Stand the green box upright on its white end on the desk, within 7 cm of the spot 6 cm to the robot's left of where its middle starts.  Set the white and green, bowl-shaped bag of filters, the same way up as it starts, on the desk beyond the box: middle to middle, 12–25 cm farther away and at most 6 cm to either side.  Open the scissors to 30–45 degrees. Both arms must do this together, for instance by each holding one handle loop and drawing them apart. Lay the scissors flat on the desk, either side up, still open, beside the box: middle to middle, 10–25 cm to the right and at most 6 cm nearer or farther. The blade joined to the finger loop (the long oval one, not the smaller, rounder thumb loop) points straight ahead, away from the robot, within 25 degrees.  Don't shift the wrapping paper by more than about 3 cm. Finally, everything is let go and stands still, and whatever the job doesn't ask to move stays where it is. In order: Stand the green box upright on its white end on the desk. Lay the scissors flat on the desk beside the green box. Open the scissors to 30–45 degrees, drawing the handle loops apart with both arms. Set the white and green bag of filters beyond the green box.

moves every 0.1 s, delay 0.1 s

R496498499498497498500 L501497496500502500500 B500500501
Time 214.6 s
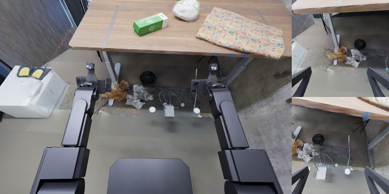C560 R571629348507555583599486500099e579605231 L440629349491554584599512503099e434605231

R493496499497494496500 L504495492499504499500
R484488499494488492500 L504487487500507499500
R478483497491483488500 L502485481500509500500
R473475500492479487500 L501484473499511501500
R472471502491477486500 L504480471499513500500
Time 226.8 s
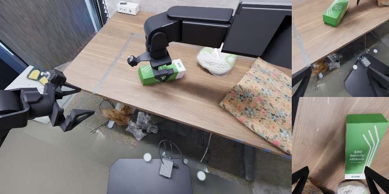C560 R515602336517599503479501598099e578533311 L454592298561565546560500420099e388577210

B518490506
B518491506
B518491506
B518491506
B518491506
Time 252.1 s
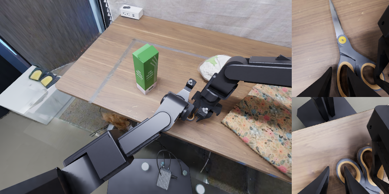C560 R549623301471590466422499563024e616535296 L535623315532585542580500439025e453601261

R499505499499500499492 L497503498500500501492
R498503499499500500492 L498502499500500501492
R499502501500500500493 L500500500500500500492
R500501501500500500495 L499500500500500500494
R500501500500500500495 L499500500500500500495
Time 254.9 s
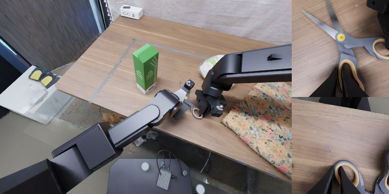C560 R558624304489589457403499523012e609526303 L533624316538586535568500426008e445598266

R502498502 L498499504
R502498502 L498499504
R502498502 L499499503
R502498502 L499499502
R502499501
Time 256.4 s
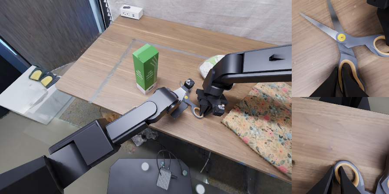C560 R559624305489589457402498521012e609526303 L533623317540585534564501423008e443596269

R501502502500499499510 L498502501499500500513
R499501503501499499505 L500500501500500500509
R496499503 L505497498
R496499502 L506497498
R496499501 L505498498
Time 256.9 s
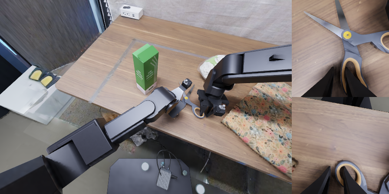C560 R560624304490589456402500522021e609526303 L531624317539586533564501423020e442596269

R497497501 L503495498
R498494501 L503492498
R498486500e508497495 L503484499
R498479499e511494493 L504476500
R497477503501509503540 L500474495502501497500
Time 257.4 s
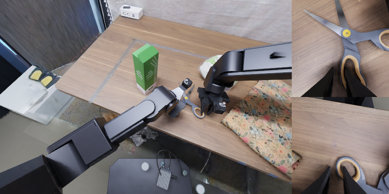C560 R560621306492590457402502521021e610525303 L530622317537587532564501423020e442596269

R503478508501517501540 L495477488502502496500
R507478517502524500540 L487483480502503497500e478498495
R507481519502528500530 L478490477501502498500e470497492
R508482522502530500518 L476494473501504499500
R510485519501531500507 L481493470500504498500
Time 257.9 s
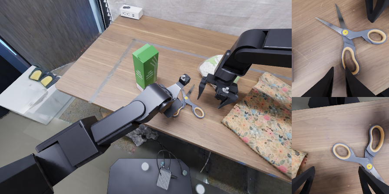C560 R561610313480591465416502554080e618523296 L525612313541584536563502422020e435594269

R510485522502531500500 L481494467500504498500
R511485524502530500500e515498484 L480494468500504498500
R513487524501531500500e512483489 L480494470500504498500
R522488524502530495500 L482495472500504498500e473493489
R521491522501530496500 L488497478499503498500e479493494
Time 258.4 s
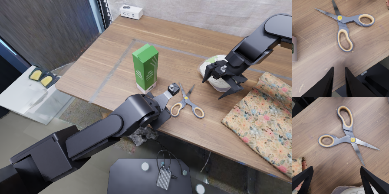C560 R563602324465592483455500589083e626525288 L515608302545582535559502419020e423593262

R518494518500529497500 L491499483
R516495519499528497500 L498499490
R515494518499528497500 L499501492
R515496519499528497500 L499504493
R513496516498528498500 L499504493e495496503
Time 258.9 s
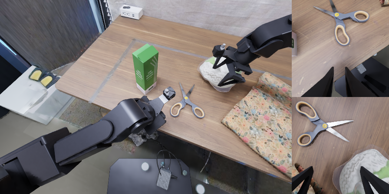C560 R570598336467594502508500600083e629519284 L513606299547581535557502418020e418591262

R512499516498528498500 L499504493e495495505
R510499516499527499500 L498503493
R508500514498526499500e503509495 L500498500
R508500514498526499500e502511496 L500498501
R505501513498525501500
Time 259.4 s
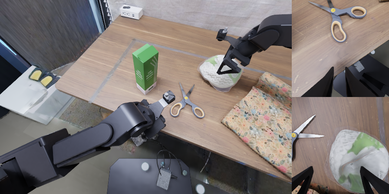C560 R578597348478596517559499581084e631520283 L513608296547582533557501418020e417590262

R503501511498522500500
R498501508499515500500 Le497494508
R492502502499507502500 Le497494509
R493503497498503502500
R495503496
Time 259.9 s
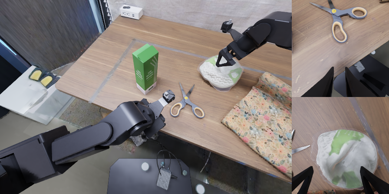C560 R581596354486596522581498559084e630522284 L512608296547582533557501418020e416589264

R494502496
R494502496
R494502496
R494502496
R495502497
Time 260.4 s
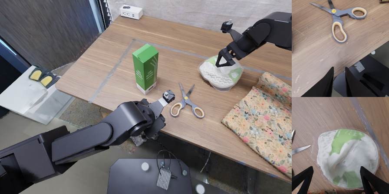C560 R581597354485597521581499558084e630522284 L513608296547582533557501418020e416589264

R497501498
hold
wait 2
R494511495500505500500
R489520491500509500500
R485521486499505500500
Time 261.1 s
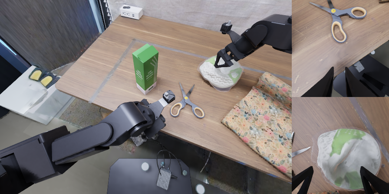C560 R580599353487597522585500553084e630524284 L513608296547582533557500418020e417589264

R488518491
R496515497501501500500
R501516499
R503512498
R503510500
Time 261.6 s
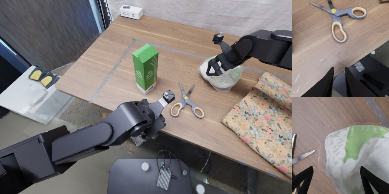C560 R575606350485596522587502550084e628528285 L513608296547582533557501418020e416589264

R504510502
R505512501
R506512501
R506512501
R505512500
